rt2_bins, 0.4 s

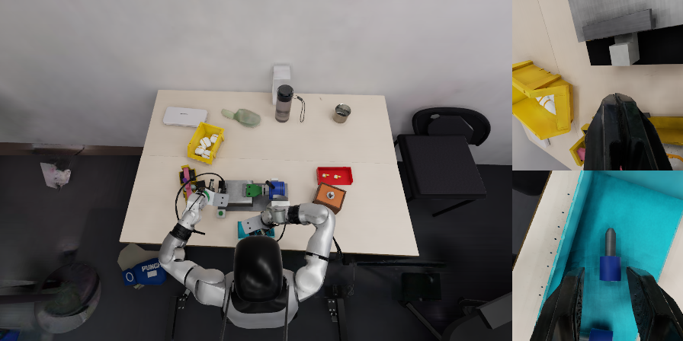R 212 9 18, -14 40 -91, 95 32 0, 31. L 367 177 91, 55 -18 -81, -78 24 -58, 0. Camera 2 0 1058, 41 0 -91, -4 -100 -2

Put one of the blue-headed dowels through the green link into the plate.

0 128 128 129 129 128 129 245 128 128 128 128 128 128 255
